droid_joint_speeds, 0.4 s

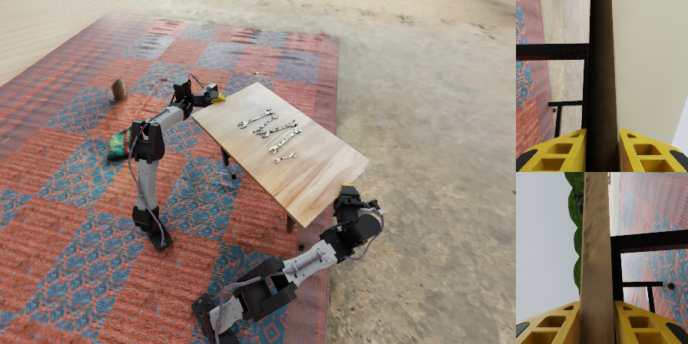R joints -14 123 96 22 -57 86, 590 -220 284, 73 69 -4, -4 -2 -100, 19. L joints 35 135 113 19 81 -89, 548 407 282, 70 -71 -1, 3 1 100, 19. Camera 148 -276 909, 36 40 -84, 75 -67 0

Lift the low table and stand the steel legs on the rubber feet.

[0.00, 0.00, 0.00, -0.02, 0.00, -0.01, 1.00, 0.00, 0.00, 0.00, 0.01, 0.00, -0.01, 1.00]
